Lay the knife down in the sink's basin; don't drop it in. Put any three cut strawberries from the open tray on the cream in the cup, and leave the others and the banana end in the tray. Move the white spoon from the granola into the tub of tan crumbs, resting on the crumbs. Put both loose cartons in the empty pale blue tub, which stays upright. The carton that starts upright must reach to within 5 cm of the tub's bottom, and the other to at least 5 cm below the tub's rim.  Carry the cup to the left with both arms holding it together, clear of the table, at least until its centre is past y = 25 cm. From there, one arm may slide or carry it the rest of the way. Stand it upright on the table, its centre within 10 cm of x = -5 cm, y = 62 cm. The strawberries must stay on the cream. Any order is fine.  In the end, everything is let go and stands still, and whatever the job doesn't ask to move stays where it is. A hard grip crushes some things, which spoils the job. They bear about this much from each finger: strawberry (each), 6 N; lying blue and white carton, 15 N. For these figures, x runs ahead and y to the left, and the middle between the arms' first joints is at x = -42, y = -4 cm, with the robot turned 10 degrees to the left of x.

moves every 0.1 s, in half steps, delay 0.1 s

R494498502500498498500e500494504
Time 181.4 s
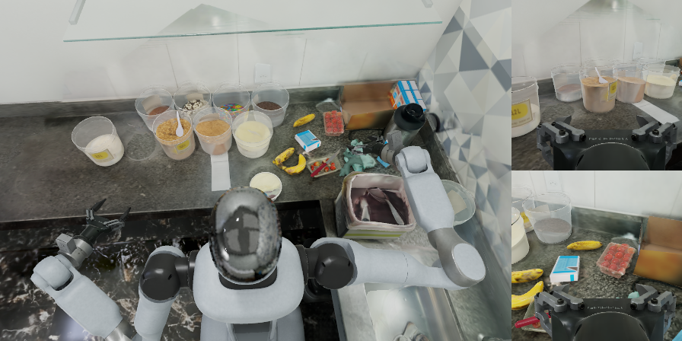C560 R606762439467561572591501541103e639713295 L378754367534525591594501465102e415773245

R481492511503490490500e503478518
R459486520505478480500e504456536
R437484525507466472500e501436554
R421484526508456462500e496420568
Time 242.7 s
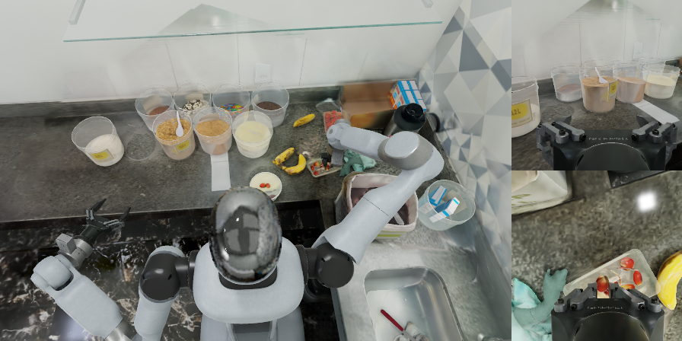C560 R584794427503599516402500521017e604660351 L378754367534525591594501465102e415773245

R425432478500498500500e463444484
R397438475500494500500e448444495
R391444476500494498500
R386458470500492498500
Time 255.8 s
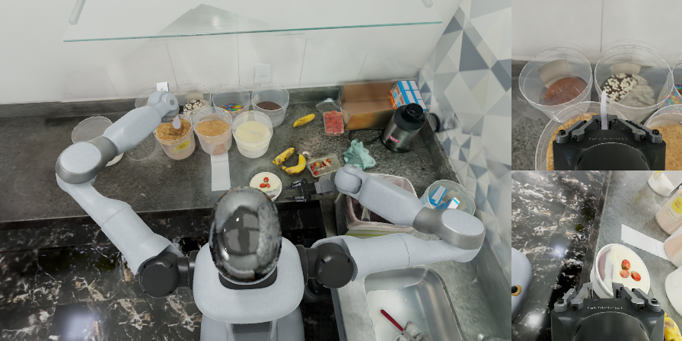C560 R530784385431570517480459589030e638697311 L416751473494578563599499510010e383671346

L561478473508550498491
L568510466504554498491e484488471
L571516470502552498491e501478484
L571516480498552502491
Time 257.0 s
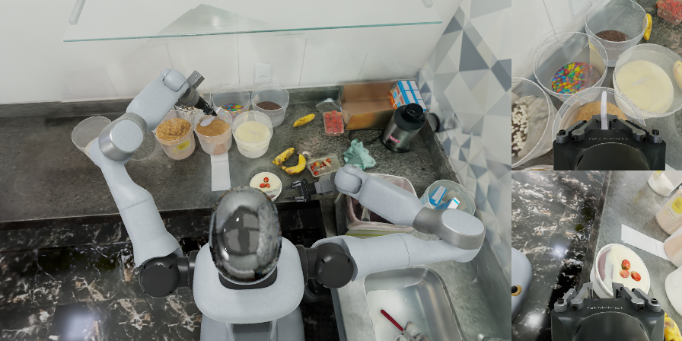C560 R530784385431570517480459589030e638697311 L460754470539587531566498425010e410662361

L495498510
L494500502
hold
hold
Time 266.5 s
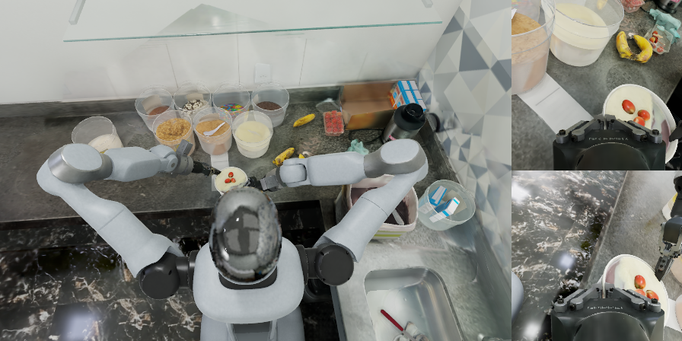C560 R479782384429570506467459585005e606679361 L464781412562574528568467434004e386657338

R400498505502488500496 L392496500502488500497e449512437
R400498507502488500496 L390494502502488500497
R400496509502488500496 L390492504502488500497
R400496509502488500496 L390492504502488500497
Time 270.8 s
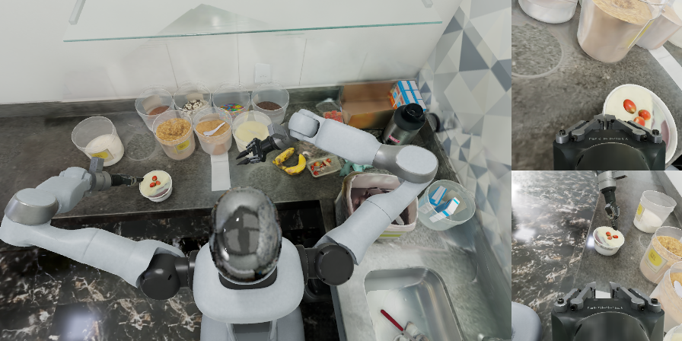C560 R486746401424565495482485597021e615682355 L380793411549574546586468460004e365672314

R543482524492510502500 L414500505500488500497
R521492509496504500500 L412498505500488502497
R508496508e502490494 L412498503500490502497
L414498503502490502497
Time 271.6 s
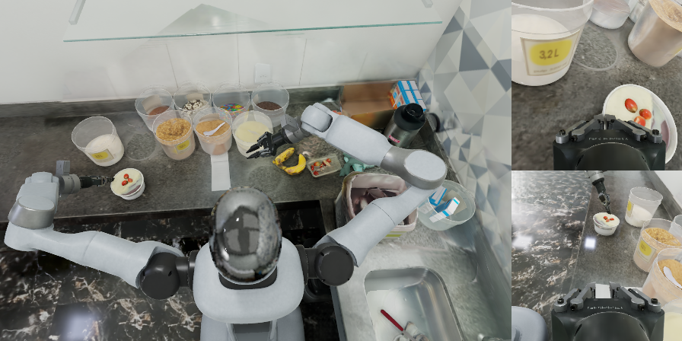C560 R493742405424564497487490599021e618682350 L348793411543573553590467473004e361681315

L418498502500490502497
L436498503500492504497
L452498501502494504497
L478498501502496502518
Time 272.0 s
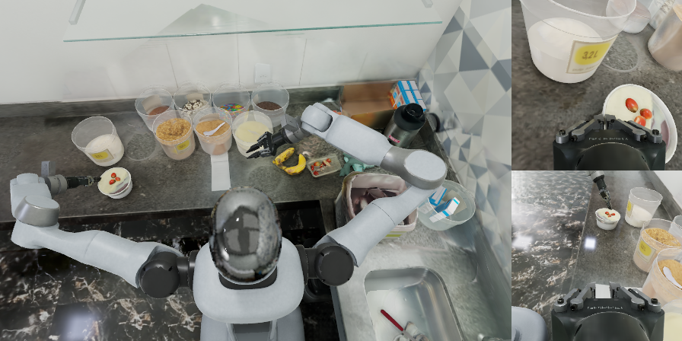C560 R493742405423564497487490599021e618682350 L333793411539574556592468479004e361687317

L490498503500498500518
L498498502500500500514
L500498504
L502496504
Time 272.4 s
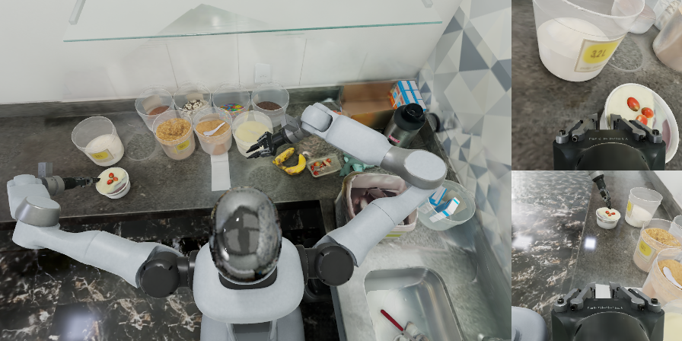C560 R493742405423564497487490599021e618682350 L332793411538574556593468480020e361688317

L504496504
L502498504
hold
hold
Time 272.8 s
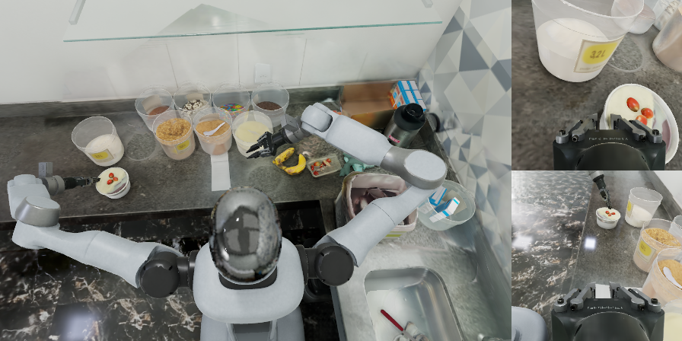C560 R493742405423564497487490599021e618682350 L332793411538574556593468480021e361687317

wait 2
L496484502
L492472502
L486456499
L482446493
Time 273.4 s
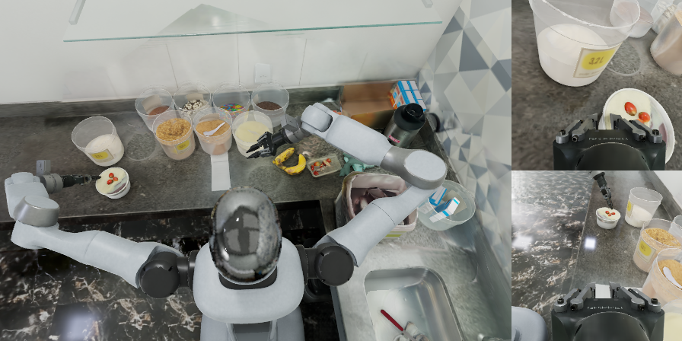C560 R493742405423564497487490599021e618682350 L331788411538573556592468479021e361685316

L479430487
L481420479
L483420477
L487428477
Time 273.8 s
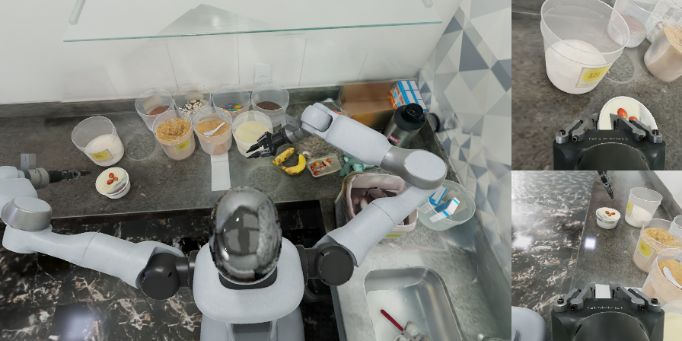C560 R493742405423564497487490599021e618682350 L327772408538573556593468479021e361679312

L491450482
L493466488
L498488492
L498498496
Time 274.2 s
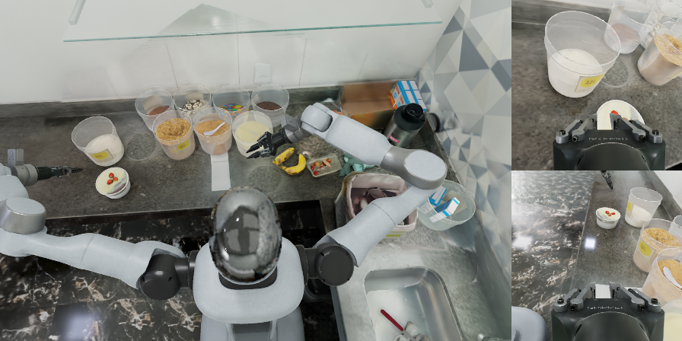C560 R493742405423564497487490599021e618682350 L326764406538573556593468479021e362675309

L500502496
hold
hold
hold
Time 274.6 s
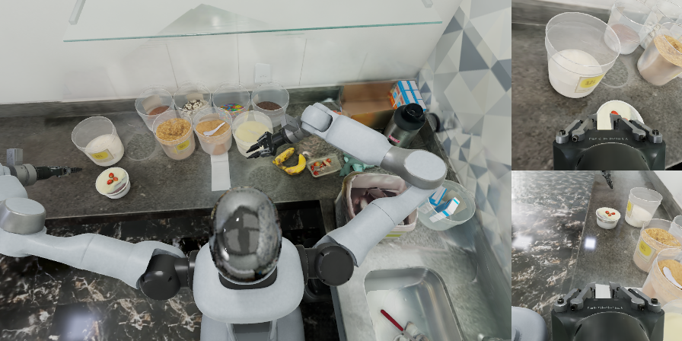C560 R493742405423564497487490599021e618682350 L326763406538573556593468479021e362674309

hold
hold
hold
hold
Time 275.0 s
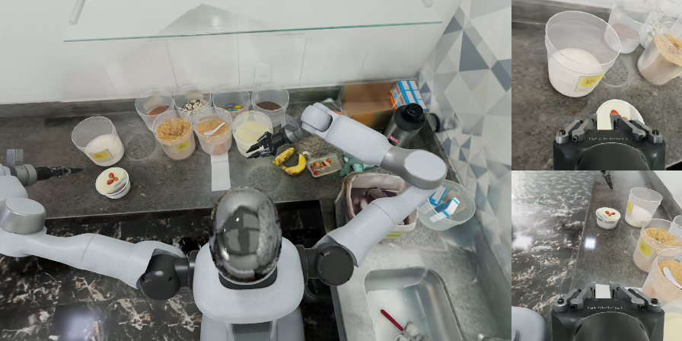C560 R493742405423564497487490599021e618682350 L326764405538574556593468479021e362674309

hold
hold
hold
hold
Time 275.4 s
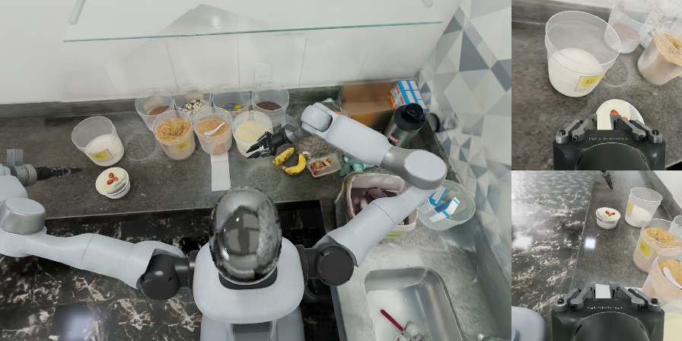C560 R493742405423564497487490599021e618682350 L326764405538574556593468479021e362674309

hold
hold
hold
hold
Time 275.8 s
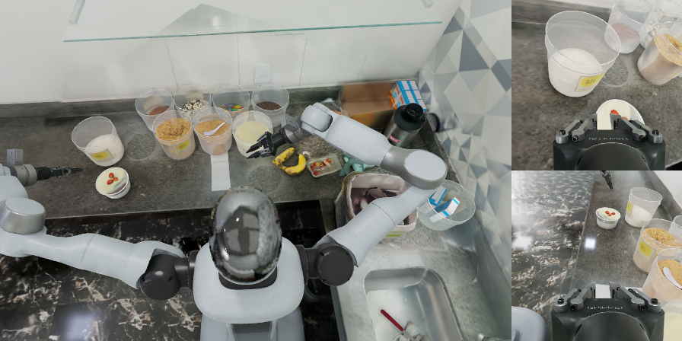C560 R493742405423564497487490599021e618682350 L326764405538574556593468479021e362674309

done
